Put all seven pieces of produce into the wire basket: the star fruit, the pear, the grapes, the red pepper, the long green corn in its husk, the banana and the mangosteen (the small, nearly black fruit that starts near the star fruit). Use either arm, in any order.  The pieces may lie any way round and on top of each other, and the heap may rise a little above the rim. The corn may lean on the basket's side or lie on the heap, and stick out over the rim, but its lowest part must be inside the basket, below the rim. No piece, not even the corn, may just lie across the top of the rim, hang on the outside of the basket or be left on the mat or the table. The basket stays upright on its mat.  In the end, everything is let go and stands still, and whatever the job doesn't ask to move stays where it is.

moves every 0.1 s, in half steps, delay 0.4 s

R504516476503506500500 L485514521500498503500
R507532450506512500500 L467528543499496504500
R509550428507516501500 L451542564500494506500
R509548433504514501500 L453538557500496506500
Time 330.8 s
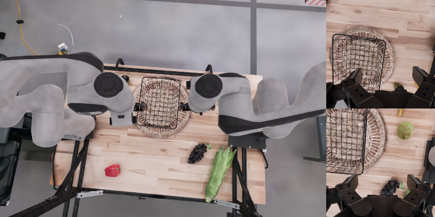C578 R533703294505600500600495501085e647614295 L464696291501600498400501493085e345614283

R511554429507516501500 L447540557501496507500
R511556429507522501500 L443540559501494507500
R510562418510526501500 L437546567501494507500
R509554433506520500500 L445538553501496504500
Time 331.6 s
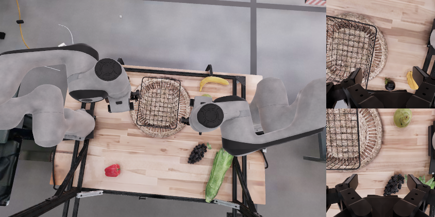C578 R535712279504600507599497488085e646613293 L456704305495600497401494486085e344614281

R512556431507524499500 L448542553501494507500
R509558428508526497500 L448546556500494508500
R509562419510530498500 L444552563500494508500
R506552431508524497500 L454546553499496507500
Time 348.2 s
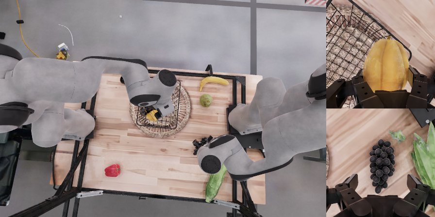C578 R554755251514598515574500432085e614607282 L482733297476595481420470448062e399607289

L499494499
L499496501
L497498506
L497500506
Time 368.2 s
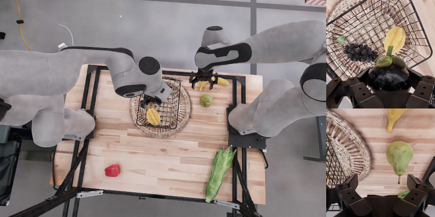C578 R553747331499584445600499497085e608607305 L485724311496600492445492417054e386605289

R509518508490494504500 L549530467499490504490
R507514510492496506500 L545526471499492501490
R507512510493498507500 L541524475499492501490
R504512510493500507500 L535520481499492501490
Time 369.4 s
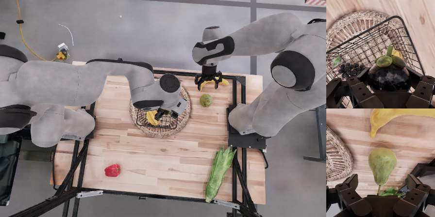C578 R562755333508576435600498510085e595611314 L499730299494599492449490415054e401607288

L514510494500494500490
L514510494
L511510494
L511508494
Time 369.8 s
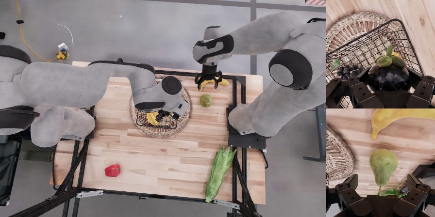C578 R562756334505575435600500509085e594611314 L501731298494599492449490414054e403608288

L508508497
L507504499
hold
hold
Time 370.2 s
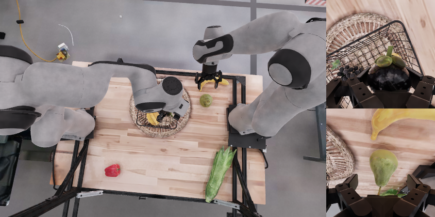C578 R562756334505575434600501509085e594611315 L501732297494599492451490414054e404608288

hold
L497498500
L497498500
L497498500
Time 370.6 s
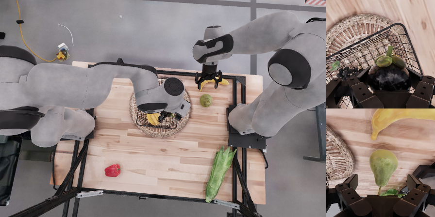C578 R562756334505575434600501509085e594611315 L503733297494599491452490413054e406609288

L497498500
L497498500
L497498500
L497498500
R500516486 L494528500
R503532475501498499500 L494558500499500499490
R505548463 L494588500
R508548472 L494578500
R511558472 L494586500
R512564473 L496588501
R514570469 L499598501497506500490
R514560474 L496580501497506500490
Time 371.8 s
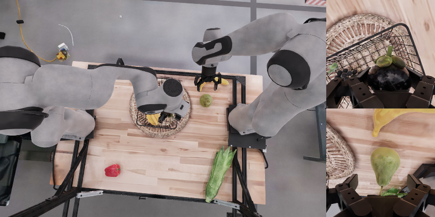C578 R561757331505574433600501509085e593612315 L503738297495599491453490412054e408609288

R514560474504496499500 L497586503497506500490
R514560474504496499500 L499588504
R512564470506498500500 L500598503
R514554477506498500500 L499578504
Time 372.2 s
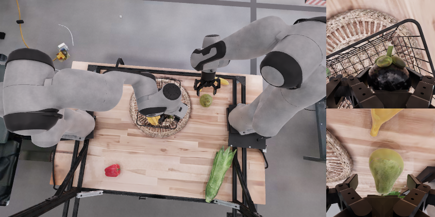C578 R561763326505574433600501508085e588613316 L502750297495599491454489412054e416612288

R515546481507498499500 L499568504
R514540489507496499500 L501556507
R513534493507498499500 L506542506
R511530494506498500500 L507534504
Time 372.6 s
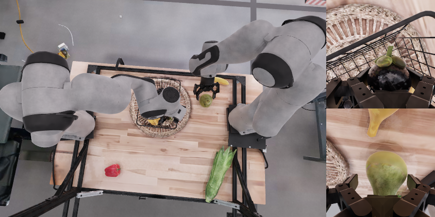C578 R562769321505574433600501509085e583615317 L502762296495599490453489412054e424617288

R513524498 L507524504
R513522501506498500500 L507516504
R511520503506498500500 L507512504
R510518504506498500500 L506510503
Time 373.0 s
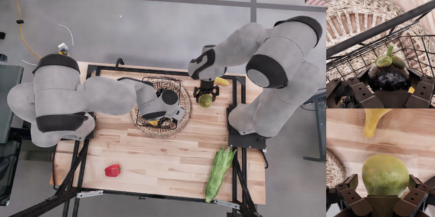C578 R562773319506574433600500509085e580617318 L501769296494599490453489412054e429620288

R510518504506498500460 L506508503499504499514
R511516503504498499460 L503506503500502500514
R508512500503498497460 L503504503500502500514
R506508500501498499460 L501500501500500500508
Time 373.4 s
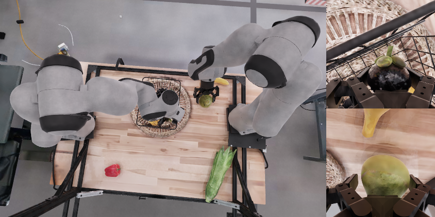C578 R562773318505574433600501509085e579617318 L501770296494599490453489413054e430621288

R506508500501498499460
R506508500501498499460
R506508500501498499460
R506508500
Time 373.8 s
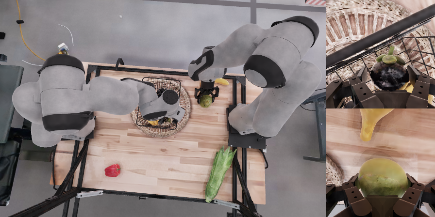C578 R563774319505575434600501509071e579618318 L502772297495599490451488413068e431622289

R506508500
R506508500
R506508500
R506494500 L497468500
R506480500 L497438500
R506478500 L497434500
R503450500506494497490 L487396496503494503500
R497426500510492498490 L479368493504490507500
R483400500514488500490 L459358476507484510518
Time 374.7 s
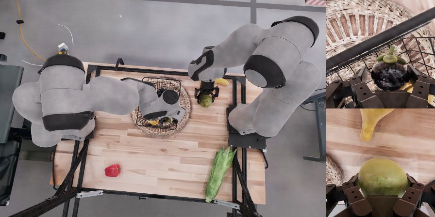C578 R563774319505575434600501509070e579618318 L502771297495599490451489413067e431621289

R470384496517488503490 L442358460510482510518
R459376491520484505490 L426390447510480510515
R455376486521482507490 L413422440510482510506
R457386484518482507490 L413450449510482510500
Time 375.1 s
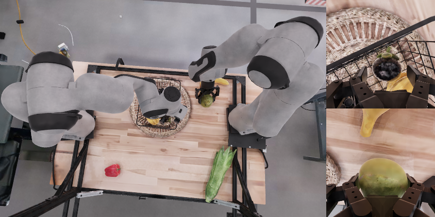C578 R563772319510576436599499515070e582616316 L504759296496599489453488412069e423616288

R457392484520480505490 L410470446510482510500
R456396485523478505490 L409480442510480510500
R466412489520482503490 L419486449510484510500
R462416491521482504490 L416490446510482510500
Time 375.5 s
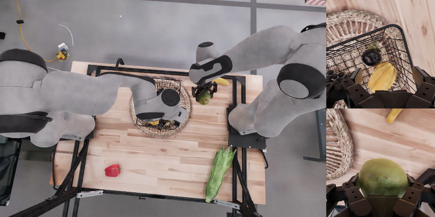C578 R557759320514583446597500525070e597609307 L499743289494599491461489408085e409610286

R460418495521480504490 L415494444510482510500
R466428498517484503490 L423496453510484510500
R463430500517484503490 L419498449510482510500
R462432502517484503490 L419502446510480510500
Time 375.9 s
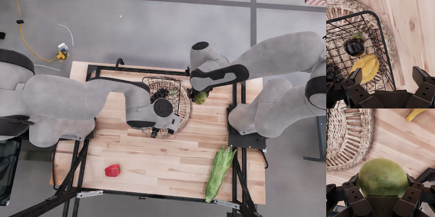C578 R548748318515589457593502537070e609607301 L490741280491599492470489405085e402607285

R459432505520482503490 L413504440510478510500
R470442505516488501490 L426502453509482508500
R470446505516490501490 L426504450509482508500
R472448506516490501490 L424506446507480510500
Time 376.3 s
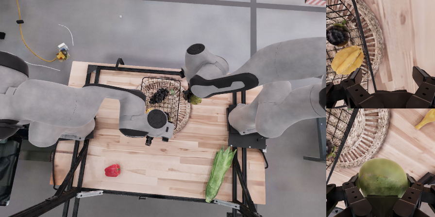C578 R541741317515593467588503547070e615607297 L482742271487599493478490403085e398606283

R465448507517488503490 L419508437507476510500
R473454507513492501490 L430506448506480508500
R468456507514492503490 L427506448506480508500
R465458510516492504490 L427508446506480508500
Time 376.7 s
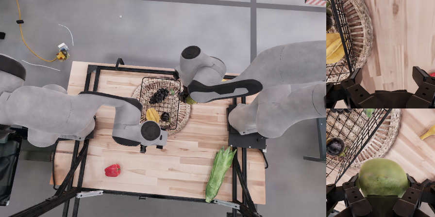C578 R534736316513596475583503556070e617607296 L474745263484599495486493401085e395606282

R456458510517490505490 L420510439506478508500
R463464512514494505490 L433506451506482506500
R459470513514494505490 L432508450506482506500
R455476515514494505490 L432508447506480506500
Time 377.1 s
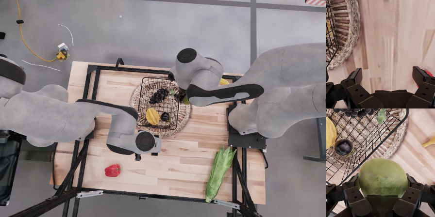C578 R529732316512597481578503563070e617607295 L466747254480598495494494400085e394606280

R446478515516492507490 L424510440504478507500
R455482515514494505490 L437508453504484504500
R452490515513494504490 L436508451504484504500
R449496515513494504490 L436510448506484503500
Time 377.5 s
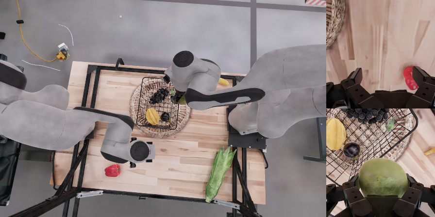C578 R523728315509599486573503568070e616607295 L457749245476597495503495400085e393606279

R445498516514494505490 L434510444506482503500
R452498518513494504490 L441510454504486501500
R458500517511496503490 L447508460504488501500
R465500519509498503490 L456506468504488501500
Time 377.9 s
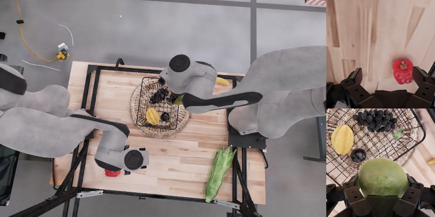C578 R516728314505599491569503572070e614607295 L449751237472596494510496401085e392606277

R471500519509500503490 L462504474504490501500
R473498519507500501490 L466504478503490500500
R478496517507500501490 L469504481503492500500
R479494519507500501490 L472504486504492499500
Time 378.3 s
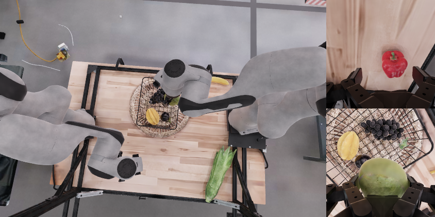C578 R510729314503600495565502576070e609607295 L442752229471595493515497401085e391606275

R482494519507500501490 L474504489504494499500
R486492520506502500490 L479504493504494499500
R485492519506502500490 L482504496504496499500
R482494519507500501490 L484502499504496499500
